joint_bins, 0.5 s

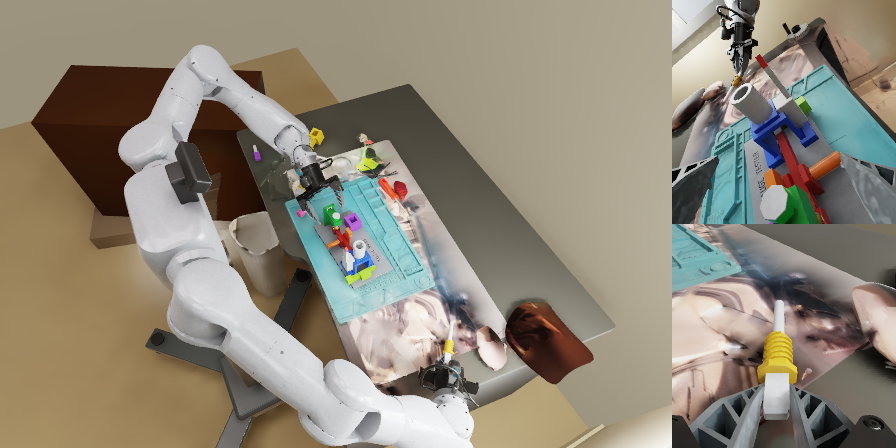R joints -26 -31 -31 -41 90 -28 53, 480 -404 20, 57 60 -56, 73 -68 1, 15. L joints -12 -36 53 -96 -33 -40 -15, 379 82 126, 6 -89 -46, -82 21 -53, 82. Camera 68 -577 1118, 26 51 -82, 89 -45 0

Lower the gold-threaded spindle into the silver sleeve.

147 143 126 105 115 138 123 0 128 128 128 128 128 128 128 254
